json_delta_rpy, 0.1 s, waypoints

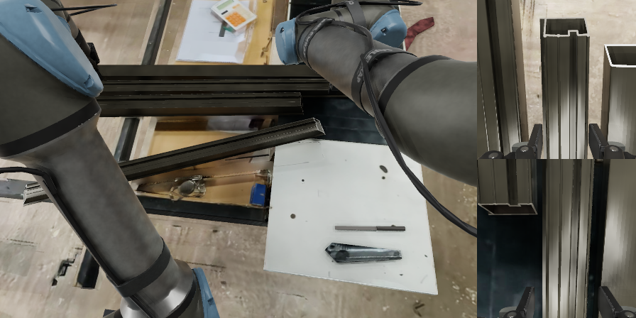R 690 -130 41, 0 -1 -100, 100 10 0, 61. L 641 522 32, 0 0 -100, 100 7 0, 47. Camera 75 -2 751, 45 11 -89, 12 -99 -6

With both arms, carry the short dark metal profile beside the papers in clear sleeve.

{"right": {"position": {"x": -22.3, "y": 17.4, "z": 30.0}, "rotation": {"roll": 0.0, "pitch": -0.1, "yaw": 3.5}, "grip": 0.80}, "left": {"position": {"x": -9.9, "y": -1.2, "z": 30.0}, "rotation": {"roll": 0.1, "pitch": -0.2, "yaw": 0.5}, "grip": 0.80}}
